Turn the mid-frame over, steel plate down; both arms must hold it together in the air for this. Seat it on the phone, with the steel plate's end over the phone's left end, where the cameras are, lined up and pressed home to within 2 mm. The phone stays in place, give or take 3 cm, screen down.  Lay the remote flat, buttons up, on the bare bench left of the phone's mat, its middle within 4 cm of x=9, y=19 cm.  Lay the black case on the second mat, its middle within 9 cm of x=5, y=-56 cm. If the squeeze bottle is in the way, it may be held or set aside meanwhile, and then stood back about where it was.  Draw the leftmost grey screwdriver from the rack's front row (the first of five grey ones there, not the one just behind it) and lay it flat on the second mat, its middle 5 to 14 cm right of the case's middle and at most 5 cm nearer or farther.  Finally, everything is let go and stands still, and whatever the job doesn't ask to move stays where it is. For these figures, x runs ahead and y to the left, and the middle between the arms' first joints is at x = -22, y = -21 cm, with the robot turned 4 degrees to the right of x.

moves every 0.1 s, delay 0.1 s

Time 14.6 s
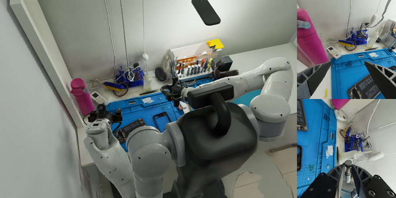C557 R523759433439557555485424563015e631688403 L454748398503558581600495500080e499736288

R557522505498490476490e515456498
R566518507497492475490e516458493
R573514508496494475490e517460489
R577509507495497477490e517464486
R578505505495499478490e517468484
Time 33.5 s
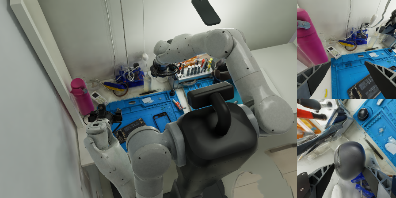C557 R514760468489592537448526419060e569650406 L454748398503558581600495500080e499736288

R507473486508507508490e512466490
R514471483509508508490e514464487
R521469482509510508490e515464485
R529470481509513506490e515465483
R536471481509514504490e515468482
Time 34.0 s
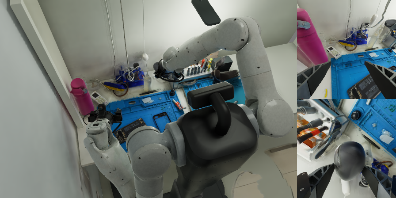C557 R519748460483583553432529433060e575634401 L454748398503558581600495500080e499736288

R538474479507514503490e514471482
R539476480506513503490e513475482
R535480483506511502490e512479484
R530485487505509500490e509485488
R519492492502506500490e505492493
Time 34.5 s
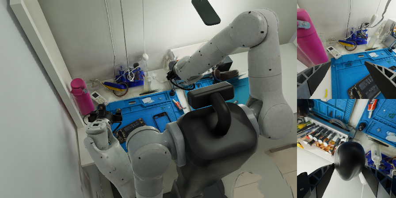C557 R537736451492575566417532454060e581622393 L454748398503558581600495500080e499736288

R508497496e503496497
R503499499
hold
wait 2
R516515496496506502490e504505507
R552549483487520507490e516519522
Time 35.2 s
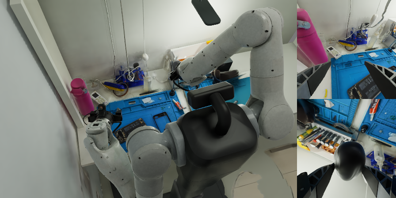C557 R541735449495574567415532458060e583621393 L454748398503558581600495500080e499736288

R594585460478536510490e530536538
R620599436476545508490e539549542
R576561452485527503490e526533526
R565546448488523499490e523530519
R555534457492522499490e520526514
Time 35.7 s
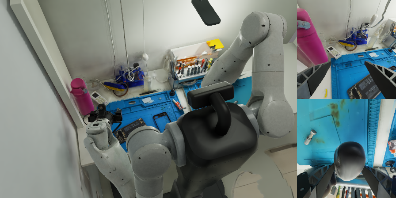C557 R581767430515589542401515504060e595635405 L454748398503558581600495500080e499736288

R538524466492513498490e513517509
R507507491498502500490
hold
hold
hold
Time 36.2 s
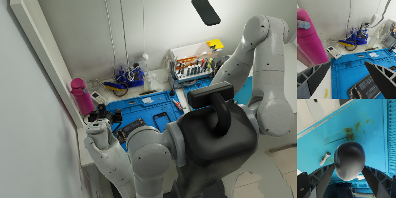C557 R593775421522592533403517517060e599641409 L454748398503558581600495500080e499736288

hold
R500511500e494509504
R500530500e482526511
R501535498e479532512
R502522495e487519507
R501507497
hold
